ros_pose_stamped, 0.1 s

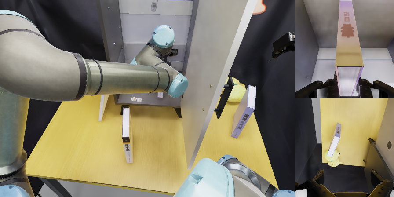R 377 -417 580, 49 -1 -87, 0 100 -1, 87. L 689 -61 371, 71 -4 -71, 6 100 -1, 30. Camera -116 -4 908, 69 1 -73, 2 -100 0
right_pose: {position: {x: 0.3766, y: -0.4169, z: 0.5804}, orientation: {x: -0.001, y: 0.968, z: -0.003, w: 0.251}}
right_gripper: {position: 0.0874}
left_pose: {position: {x: 0.6893, y: -0.0614, z: 0.3712}, orientation: {x: 0.026, y: 0.923, z: -0.013, w: 0.383}}
left_gripper: {position: 0.0302}

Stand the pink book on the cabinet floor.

left_pose: {position: {x: 0.6893, y: -0.0614, z: 0.3564}, orientation: {x: 0.026, y: 0.924, z: -0.012, w: 0.382}}
left_gripper: {position: 0.0058}
